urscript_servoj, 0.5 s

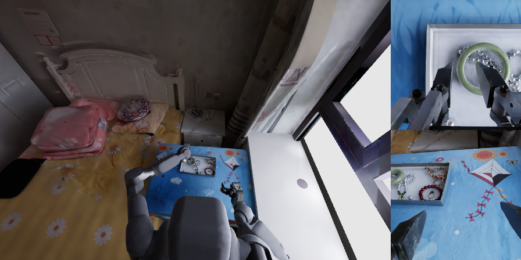R joints -85 40 21 137 61 -31 40, 421 -203 185, 81 14 -57, 15 -99 -3, 88. L joints -7 -64 54 -71 -118 37 -53, 657 117 68, 41 -2 -91, -5 -100 0, 28. Camera -42 10 1292, 64 4 -76, 9 -100 2
servoj([-1.4809, 0.6960, 0.3652, 2.3996, 1.0646, -0.5488, 0.6936]) # right
rq_move(0) # right
servoj([-0.1280, -1.1235, 0.9451, -1.2365, -2.0526, 0.6465, -0.9219]) # left
rq_move(173) # left

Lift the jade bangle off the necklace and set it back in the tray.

servoj([-0.1164, -1.1344, 1.0207, -1.1947, -2.0280, 0.5868, -0.8445]) # left
rq_move(175) # left
